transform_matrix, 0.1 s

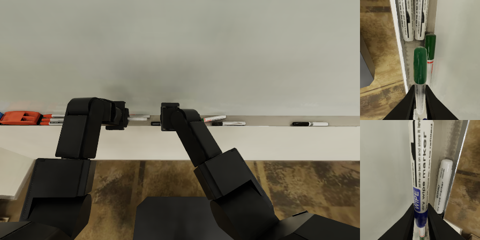R 559 70 57, 54 11 -83, -84 1 -55, 18. L 544 242 62, 39 -14 -91, 92 -1 40, 15. Base. Camera 218 26 622, 50 0 -87, 0 -100 0
right matrix: 0.054 -0.838 0.544 0.559 -0.994 0.006 0.109 0.070 -0.094 -0.546 -0.832 0.057; gripper: 0.018
left matrix: 0.062 0.917 0.393 0.544 0.991 -0.008 -0.136 0.242 -0.122 0.398 -0.909 0.062; gripper: 0.015
base: 0.000 0.000 0.000

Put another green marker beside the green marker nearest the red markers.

right matrix: 0.055 -0.836 0.546 0.563 -0.993 0.011 0.116 0.071 -0.102 -0.549 -0.830 0.054; gripper: 0.004
left matrix: 0.057 0.911 0.408 0.548 0.992 -0.005 -0.128 0.243 -0.115 0.412 -0.904 0.058; gripper: 0.007
